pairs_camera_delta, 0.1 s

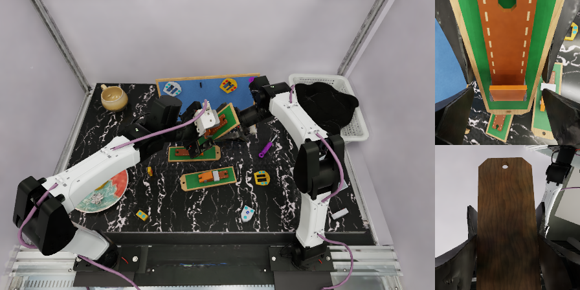R -8 -49 786, -87 40 28, 33 91 -25, 68. L -38 -35 797, 75 -9 66, 32 92 -24, 84. Camera 889, 2 -54 -84

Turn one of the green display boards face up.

R: position x=+0 y=+0 z=+0 rotation rx=+0.0 ry=-0.1 rz=+0.0 grip=-12 | L: position x=+0 y=+0 z=+0 grip=-28
